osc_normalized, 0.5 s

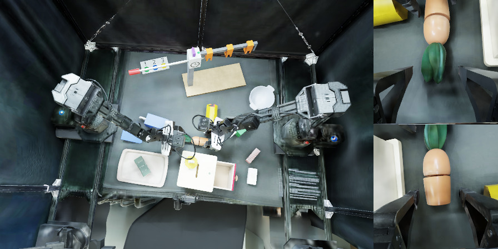R -59 -53 31, -16 51 -84, 96 -13 -26, 57. L -56 56 30, 15 -66 -74, -97 6 -25, 60. Camera -275 21 1054, 27 2 -96, 7 -100 0

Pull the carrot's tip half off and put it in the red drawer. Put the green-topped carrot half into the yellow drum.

[-0.008, 0.018, -0.033, 0.000, 0.000, 0.000, -0.78, 0.002, -0.025, -0.031, 0.016, 0.004, -0.015, -0.88]
